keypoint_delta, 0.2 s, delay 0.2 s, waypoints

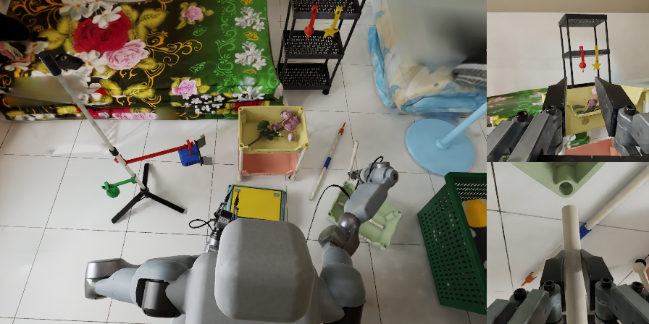R 561 1356 635, -10 88 47, -98 0 -21, 15. L -8 1080 425, 32 -33 89, 95 8 -31, 25. Camera 1535, 2 89 45, 100 -2 0

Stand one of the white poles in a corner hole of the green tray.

R502510495486500495514500501 L499501501506501497498499500
